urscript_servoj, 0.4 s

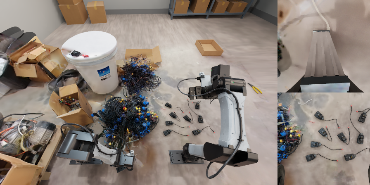R joints -12 76 99 -84 -5 -11, 275 -366 514, 49 -1 -87, 1 -100 1, 98. L joints -97 104 32 -16 0 -29, -25 104 118, 0 -2 -100, -92 -38 1, 32. Camera -112 -26 1025, 62 1 -78, 0 -100 -1
servoj([-0.2046, 1.3277, 1.7240, -1.4583, -0.0902, -0.1916]) # right
rq_move(0) # right
servoj([-1.6876, 1.8168, 0.5552, -0.2872, -0.0028, -0.5072]) # left
rq_move(171) # left

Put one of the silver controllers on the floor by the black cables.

servoj([-1.6874, 1.8247, 0.5298, -0.2870, 0.0134, -0.5074]) # left
rq_move(208) # left
